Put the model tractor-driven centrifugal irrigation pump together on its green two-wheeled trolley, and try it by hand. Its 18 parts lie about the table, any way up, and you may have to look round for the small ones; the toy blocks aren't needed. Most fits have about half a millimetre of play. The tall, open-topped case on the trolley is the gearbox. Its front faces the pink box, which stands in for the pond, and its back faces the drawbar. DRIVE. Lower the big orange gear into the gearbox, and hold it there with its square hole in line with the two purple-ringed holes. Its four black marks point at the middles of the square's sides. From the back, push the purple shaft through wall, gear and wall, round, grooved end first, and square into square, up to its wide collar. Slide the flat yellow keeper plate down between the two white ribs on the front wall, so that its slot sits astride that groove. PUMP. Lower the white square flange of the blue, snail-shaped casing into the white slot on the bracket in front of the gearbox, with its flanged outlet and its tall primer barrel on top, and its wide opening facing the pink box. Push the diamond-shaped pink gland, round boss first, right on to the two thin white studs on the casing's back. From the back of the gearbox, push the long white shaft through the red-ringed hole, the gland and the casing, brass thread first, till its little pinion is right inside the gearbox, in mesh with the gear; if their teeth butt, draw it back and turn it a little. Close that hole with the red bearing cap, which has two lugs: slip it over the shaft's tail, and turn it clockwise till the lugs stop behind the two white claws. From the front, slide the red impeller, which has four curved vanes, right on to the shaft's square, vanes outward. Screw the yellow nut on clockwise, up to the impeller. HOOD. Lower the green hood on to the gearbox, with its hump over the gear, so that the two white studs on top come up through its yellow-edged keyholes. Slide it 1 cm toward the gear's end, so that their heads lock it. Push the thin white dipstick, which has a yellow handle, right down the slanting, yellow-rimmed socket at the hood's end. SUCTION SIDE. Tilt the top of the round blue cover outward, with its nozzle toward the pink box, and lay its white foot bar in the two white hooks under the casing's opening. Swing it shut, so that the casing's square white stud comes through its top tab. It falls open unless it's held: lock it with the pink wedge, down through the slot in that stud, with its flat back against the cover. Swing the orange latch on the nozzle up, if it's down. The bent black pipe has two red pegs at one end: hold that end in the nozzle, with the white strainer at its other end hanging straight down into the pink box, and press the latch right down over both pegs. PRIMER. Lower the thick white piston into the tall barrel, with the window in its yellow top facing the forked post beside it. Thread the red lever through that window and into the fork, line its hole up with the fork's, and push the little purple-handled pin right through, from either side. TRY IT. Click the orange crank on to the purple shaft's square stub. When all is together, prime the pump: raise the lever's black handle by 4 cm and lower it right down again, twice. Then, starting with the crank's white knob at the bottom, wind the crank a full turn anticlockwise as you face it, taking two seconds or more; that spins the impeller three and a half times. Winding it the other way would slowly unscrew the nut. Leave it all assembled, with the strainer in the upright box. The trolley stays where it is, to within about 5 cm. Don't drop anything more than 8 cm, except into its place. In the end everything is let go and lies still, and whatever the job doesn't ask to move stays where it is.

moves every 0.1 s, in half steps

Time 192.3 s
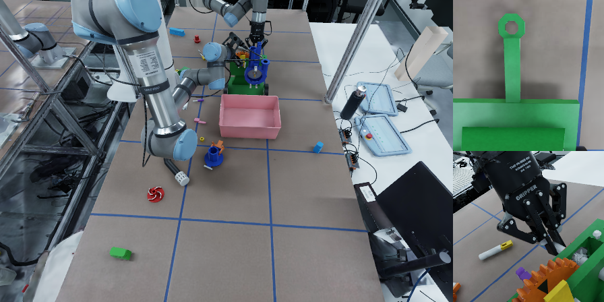C555 R510686533537555575571536439065 L537703560497596473600502496014

L501500490
L501500492
L499500492
L499500492
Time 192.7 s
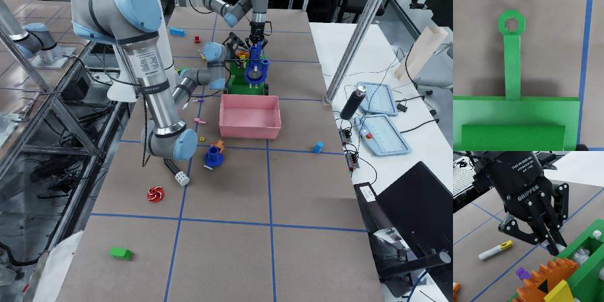C555 R510686533537555575571536439065 L537703559497596473600502496014

L499500492
L499498492
L499498492
L499498492
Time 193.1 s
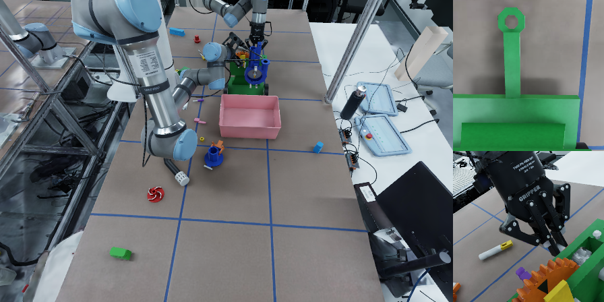C555 R510686533537555575571536439065 L536703558497596473600502496014

L499500492
L501500492
L501500494
hold
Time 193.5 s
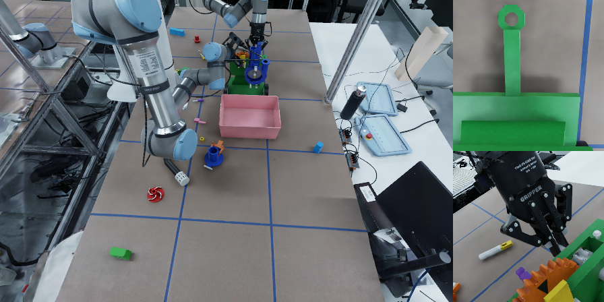C555 R510686533537555575571536439065 L536703557497596473600502496014

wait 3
L500498498
L500498496
L499498494
L499498494
L499498494
L499498494
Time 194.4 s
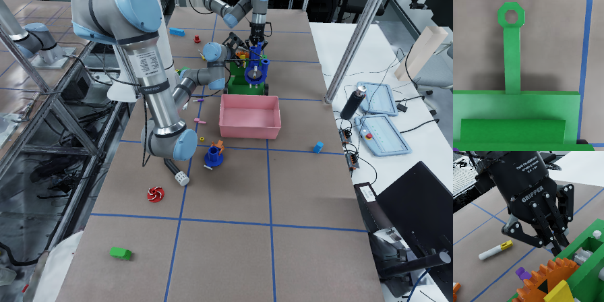C555 R510686533537555575571536439065 L536703556497596473600502496014

L499498494
L501500492
L501500492
L501500494
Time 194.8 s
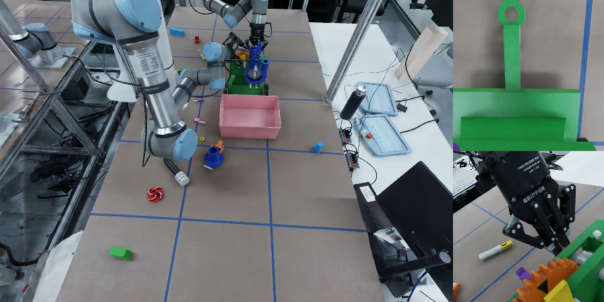C555 R510686533537555575571536439065 L536703556497596473600502496014

hold
hold
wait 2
L500498498498500500514
L500498498498500500512
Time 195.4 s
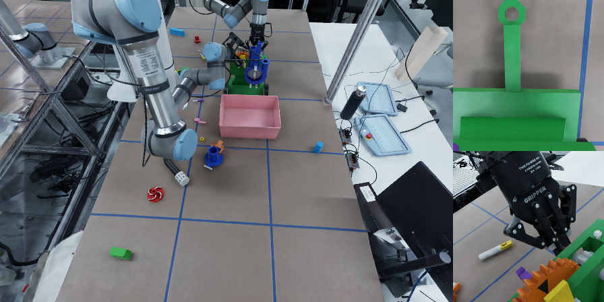C555 R510686533537555575571536439065 L537703555497596473600502496014

L500498498498500500512
L500498500498502498512
L500486504498502498512
L501476508
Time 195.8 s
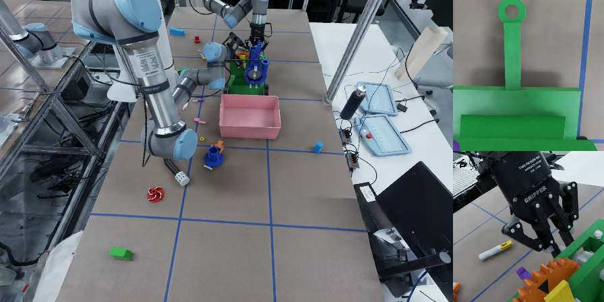C555 R510686533537555575571536439065 L536702555497596472600502496026

L501464512
L502456516
L504452518
L504454518
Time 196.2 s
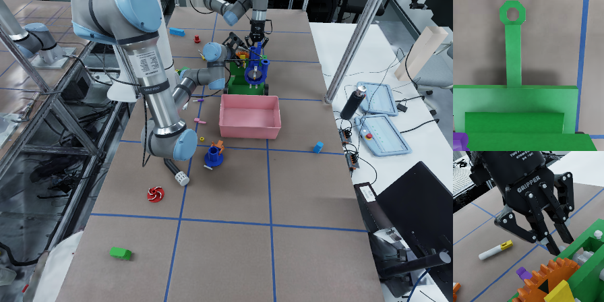C555 R510686533537555575571536439065 L536698556497596472600502495026

L504464516
L503476512
L503484508
L503492506
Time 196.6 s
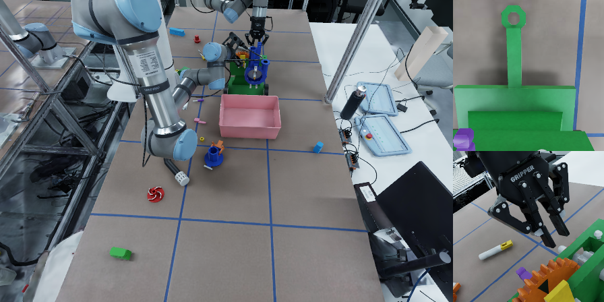C555 R510686533537555575571536439065 L536695557497596472600502495026

L502494504
L502496504
L502496504
L502498504
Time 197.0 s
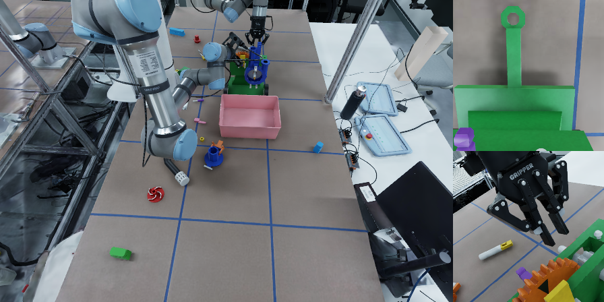C555 R510686533537555575571536439065 L537694557497596472600502495026

hold
hold
hold
L495504507504502500500
L480510524510506497500
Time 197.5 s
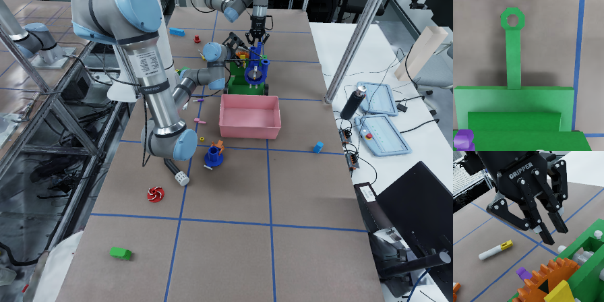C555 R510686533537555575571536439065 L537694558497596472600502495026

L459518552520514494500
L432528587529526489500
L405530624539538488500
L385528658549548487500
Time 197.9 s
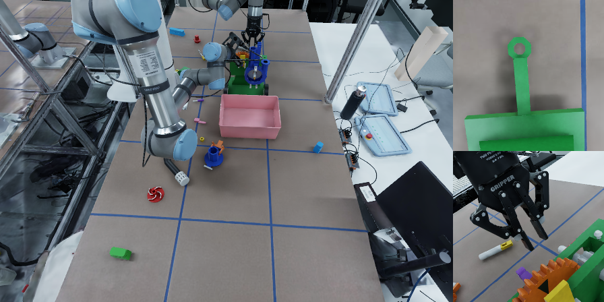C555 R510686533537555575571536439065 L530697567499599483599499486026

L369518687557556488500
L363504706561562490500
L366488712562564494500
L375476705558562498500
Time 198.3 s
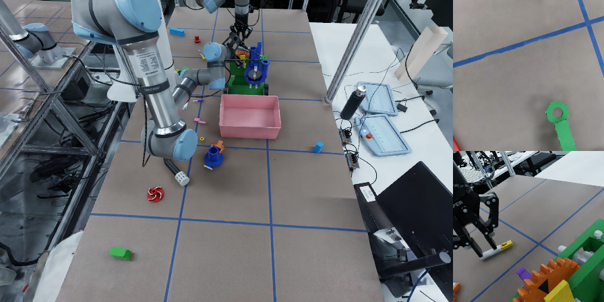C555 R510686533537555575571536439065 L514698591502600507593501463026

L395470679550554501500
L421472638539542504500
L448480589526528503500
L469488551516516502500
